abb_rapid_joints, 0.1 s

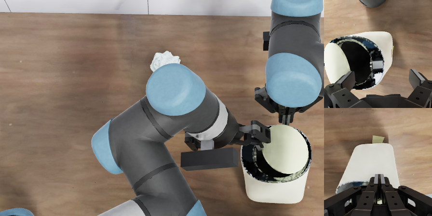R joints -199 -108 118 -85 -101 -7, 301 -267 221, -31 -10 -94, -17 -97 16, 1. L joints -248 -103 117 -127 -104 119, 248 -158 224, -8 -44 -89, 15 88 -45, 85. Camera -5 18 1087, 38 -5 -92, -12 -99 0
T_ROB_R: MoveAbsJ [-199.3,-107.5,118.0,-85.1,-101.4,-6.6], vmax, fine, tool0;
T_ROB_R: g_MoveTo 1.2;
T_ROB_L: MoveAbsJ [-247.6,-102.8,116.8,-127.1,-104.1,119.2], vmax, fine, tool0;
T_ROB_L: g_MoveTo 84.7;

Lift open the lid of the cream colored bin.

T_ROB_R: MoveAbsJ [-199.3,-107.3,118.1,-85.0,-101.3,-6.6], vmax, fine, tool0;
T_ROB_R: g_MoveTo 0.2;
T_ROB_L: MoveAbsJ [-247.0,-103.5,116.9,-127.7,-104.7,119.6], vmax, fine, tool0;
T_ROB_L: g_MoveTo 85.0;
